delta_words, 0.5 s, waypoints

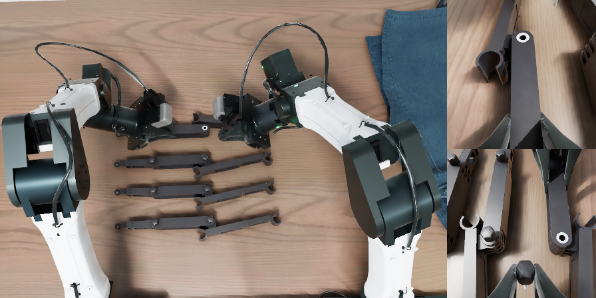R -15 839 333, -78 62 -10, -8 7 99, 12. L -136 882 360, 81 59 3, 4 -1 -100, 19. Camera 907, -2 94 34, 100 2 0

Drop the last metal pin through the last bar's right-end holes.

R left 31 up 21 away 24 tipaway 2 ccw 3 tipleft 14 close 4 L right 0 tipaway 0 close 8
